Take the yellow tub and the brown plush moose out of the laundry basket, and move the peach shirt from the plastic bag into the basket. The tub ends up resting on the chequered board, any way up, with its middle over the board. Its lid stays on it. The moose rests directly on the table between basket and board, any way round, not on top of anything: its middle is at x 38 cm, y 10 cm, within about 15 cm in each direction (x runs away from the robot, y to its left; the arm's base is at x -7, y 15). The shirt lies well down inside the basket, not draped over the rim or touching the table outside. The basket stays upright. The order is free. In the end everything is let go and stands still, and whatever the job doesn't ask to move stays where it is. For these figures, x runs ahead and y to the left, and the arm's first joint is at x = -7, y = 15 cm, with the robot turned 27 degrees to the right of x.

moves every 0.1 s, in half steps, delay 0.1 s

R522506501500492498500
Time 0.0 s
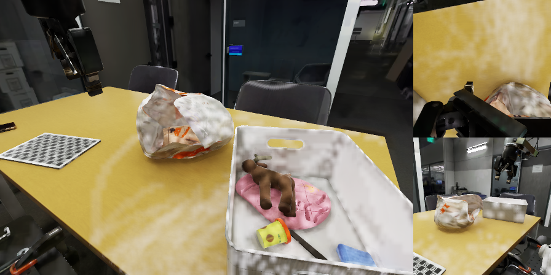C528 R444526344494598519427483566083e383449232

R544512505498482498500
R572518507497472495500
R594522510497464495500
R593520514497466495500
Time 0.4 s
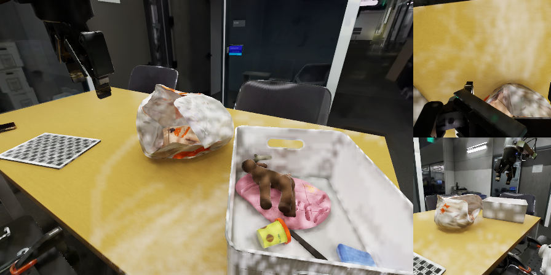C528 R450528344494598518421484559083e386446235

R599520517497464495500
R600520518495462495500
R595518517495464495500
R596518519495462493500
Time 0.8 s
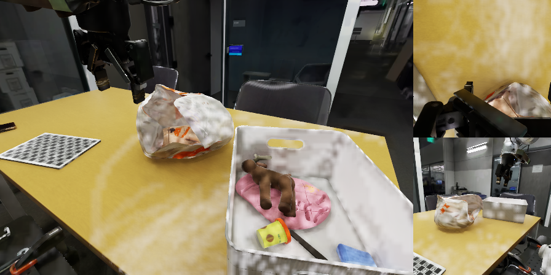C528 R463532344492599515412486545083e394442243

R600520520495460493500
R594518519497462493500
R598520519497462493500
R602520518497460493500
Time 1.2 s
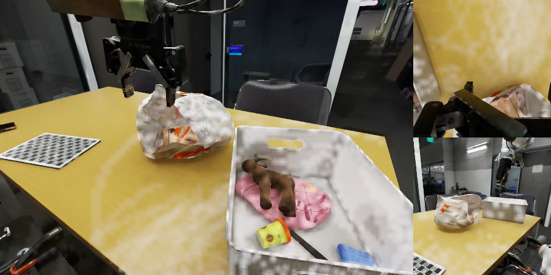C528 R475535346492599512405489528083e402439252

R597518517495464493500
R600520518495462493500
R604520520495460491500
R598520519495462491500
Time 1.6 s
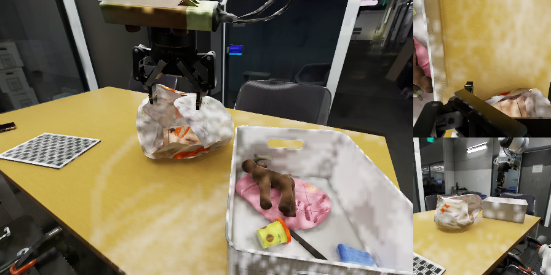C528 R488538348492599510401491511083e410438261

R600520518495462493500
R605522516495460493500
R599518515497462493500
R600520518497462493500
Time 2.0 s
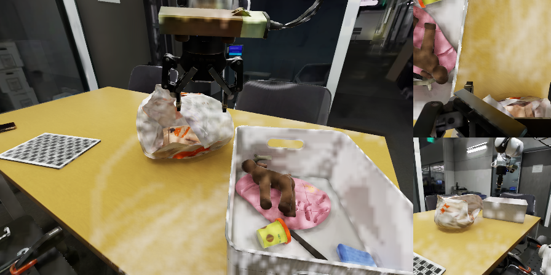C528 R501542349493600506400494493083e417438271

R602522520497462493500
R594520521499464494500
R598524521499464494500
R602526522499462494500
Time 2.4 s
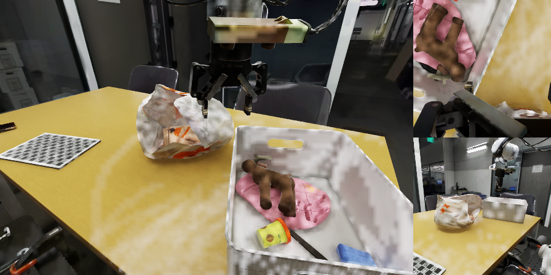C528 R513545350496600502403496475083e424441280

R596524519499464496500
R592526518501468496500
R582524517501470496500
R574522516501474496500
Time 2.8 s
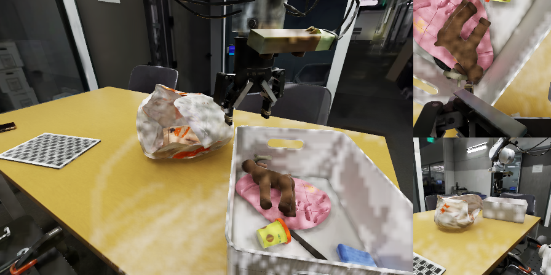C528 R524550351497600500409498459083e430444288

R565518514501478496500
R553512512503482496500
R545508511502484498500
R539506510502486498500
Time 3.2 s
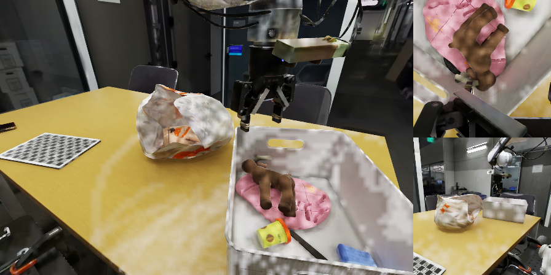C528 R531553352499600498413498451083e435447293

R535504509504488499500
R531504511504490499500
R529504511504490499500
R529504511504490499500
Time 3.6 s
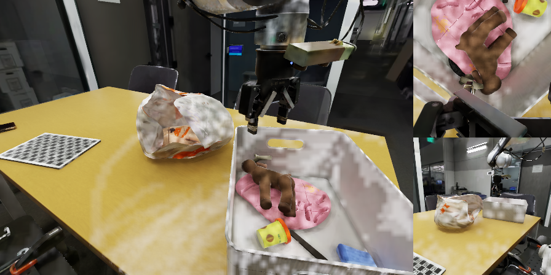C528 R534554353499600498415498447083e437449295

R525502510504492499500
R521500509504494499500
R517498509
R513496508
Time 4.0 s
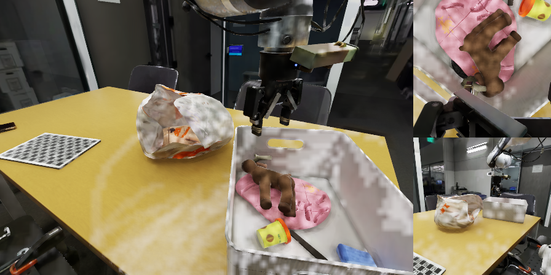C528 R536555353499600498417498445083e438450296

R511496508
R511496508
R509498507
R505500505
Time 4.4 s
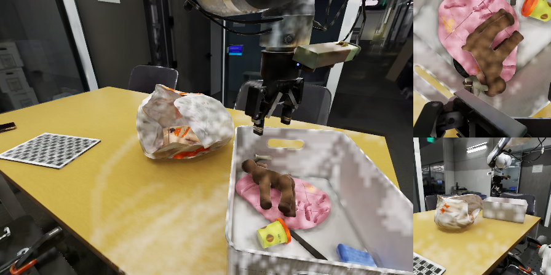C528 R537554353500600499417499444083e438450296

R503500505
hold
hold
hold
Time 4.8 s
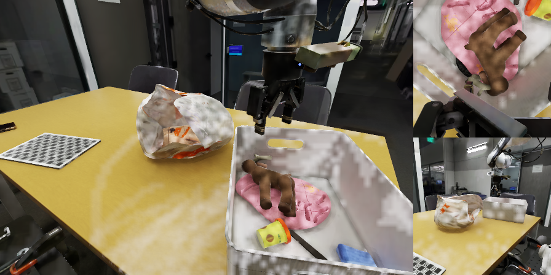C528 R538554354500600500418500443083e439450296

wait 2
R499528504
R501558508500504500500
R500584512
R500602512
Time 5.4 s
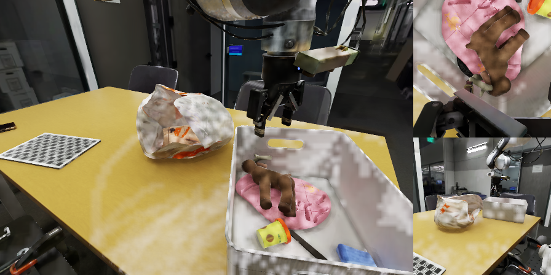C528 R538559355500600500417500444083e440452298

R498606512498506502500
R497578506
R497574506
R499572506
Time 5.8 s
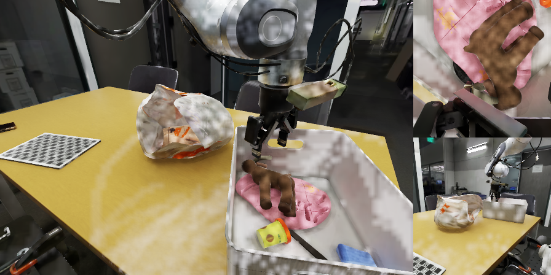C528 R538574357499600499416499445083e444457303

R499558504
R498560502
R498556502
R496550501
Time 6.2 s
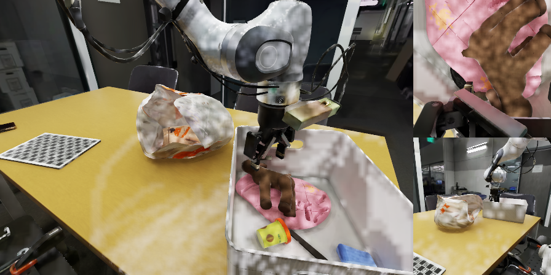C528 R539584358499600499416499446083e447461306

R496542501
R496534499
R496528499
R496522499
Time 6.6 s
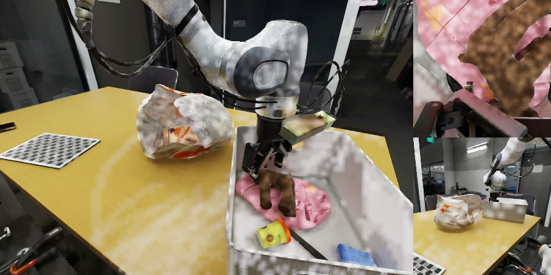C528 R539590358499600499416499446083e449463308

R496520499
R496518499
R496518499
R496518499
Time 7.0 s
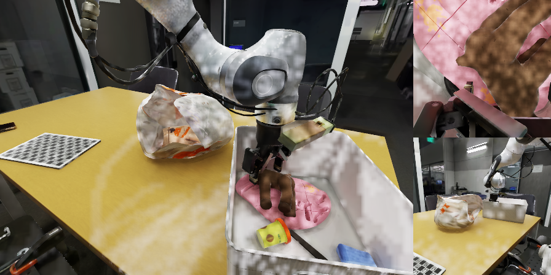C528 R539593358499600499415499447083e450465309

R496512499
R496508499
hold
R496500499500500498460
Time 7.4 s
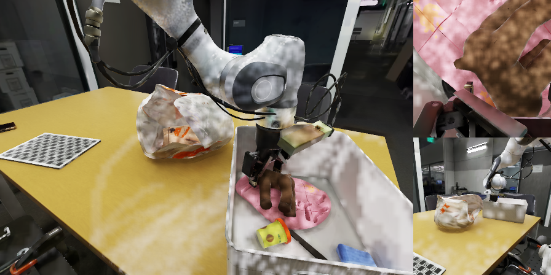C528 R539595358499600499415499447083e450466309

R496498499500500498460
R496498499500500500460
R494498499500500500460
R494498499500500500460
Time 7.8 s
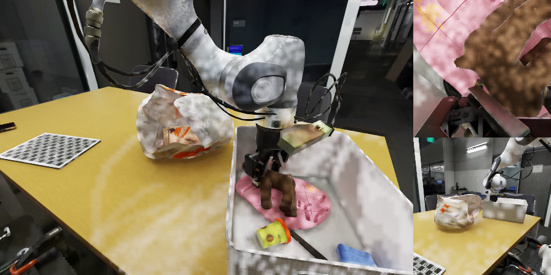C528 R539595358500600499416499446053e450466309

R494498497500500500460
R494498497500500500460
R494498497500500500460
R494498497500500500460
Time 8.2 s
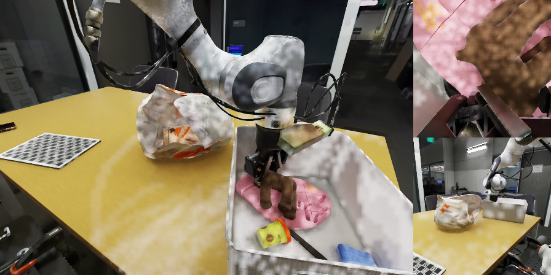C528 R539595358500600500416500446048e450466309

R494498497
R494498497
R494498497
R496498497
hold
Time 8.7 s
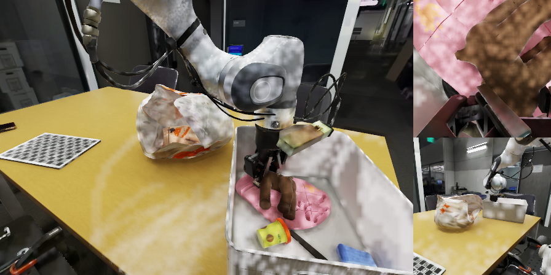C528 R538595358500600500415500447048e450465309

hold
hold
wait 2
R500470500
R500442498
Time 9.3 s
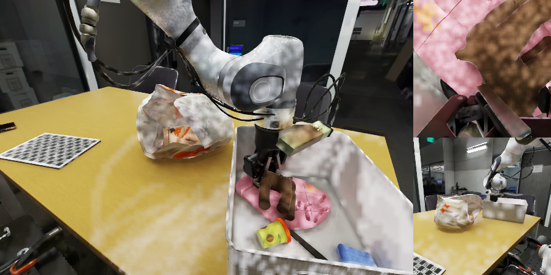C528 R538595358500600500415500447048e449464308

R501398496
R498362490
R497338481
R497328477
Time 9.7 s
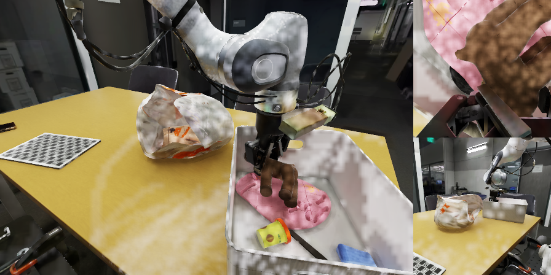C528 R538580359500600502416501445048e446459304

R488330476
R480338475494504501490
R455370475494518501490
R435398474494532499490
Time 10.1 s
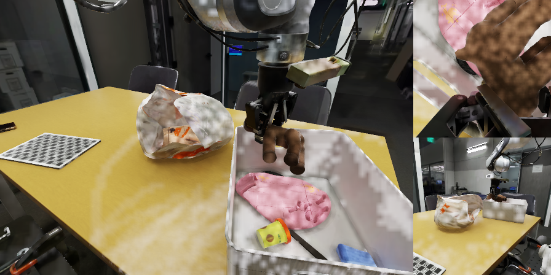C528 R535555357499600503416501446048e438450295

R417440471492542499490
R404470467492544499490
R404486465492542499490
R407490463494542499490
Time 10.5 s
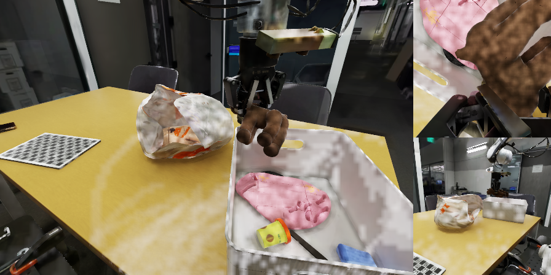C528 R521549355498600501407499462048e430444288

R410490466496542497490
R414488468499542496490
R414488470499542494490
R411488474499542494490
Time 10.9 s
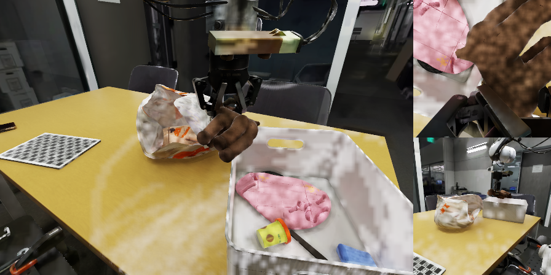C528 R507549352496600500402496480047e422440279

R411486474497542491490
R413488476497542491490
R413488476499542492490
R416488479499542492490
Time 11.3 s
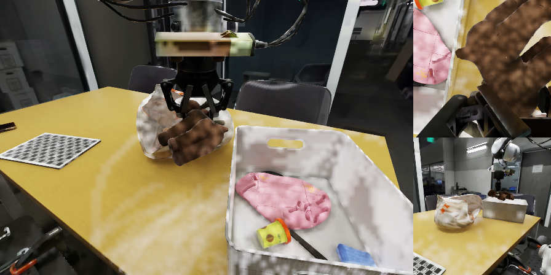C528 R491549349496600500400496499047e415438270

R418492481499544492490
R419496487499544492490
R427500491499542492490
R429508499499542492490
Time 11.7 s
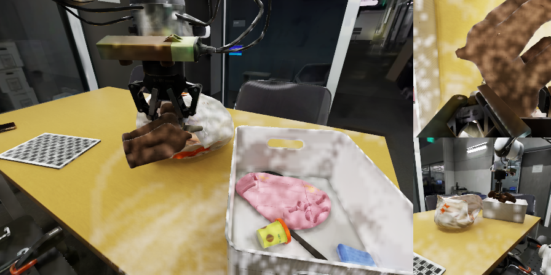C528 R476550347496600500402496519047e409437263

R430514505499544492490
R434516510499542494490
R434522518501542494490
R435526526501544494490
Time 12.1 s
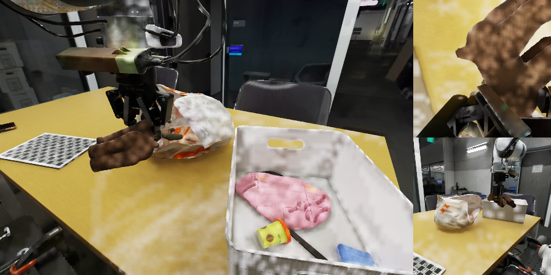C528 R464555348498600499407498536047e405438259

R437530531503544496490
R436536535503544496490
R440542537502546498490
R444544538500544498490
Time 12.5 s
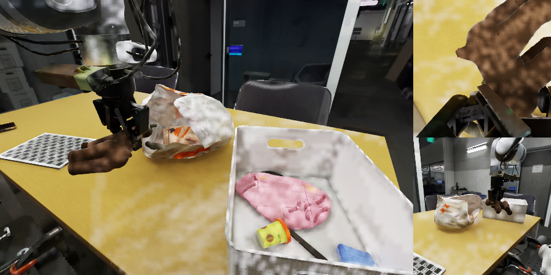C528 R452561351499600500416499554047e403438260

R454558537500536498490
R464572535500528500490
R468582534500522500490
R479592529500516502490
